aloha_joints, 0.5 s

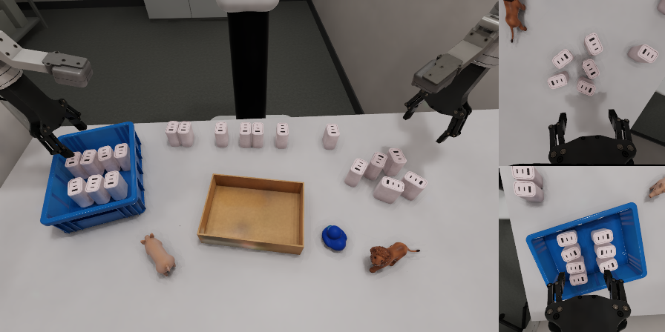R joints 68 51 -76 -59 2 3 79, 487 -349 137, -1 21 -98, 100 4 0, 68. L joints -55 59 61 -79 -3 46 -74, 460 360 133, 9 -15 -99, -86 -51 0, 72. Camera 848 7 510, -61 -1 -79, 0 100 -2
[-0.963, 1.029, 1.061, -1.385, -0.046, 0.795, -1.285, 1.00, 1.187, 0.885, -1.322, -1.033, 0.034, 0.054, 1.380, 0.93]

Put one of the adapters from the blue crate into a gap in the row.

[-0.964, 1.029, 1.061, -1.384, -0.047, 0.794, -1.285, 1.00, 1.077, 0.815, -1.393, -0.845, 0.299, -0.341, 1.324, 0.81]
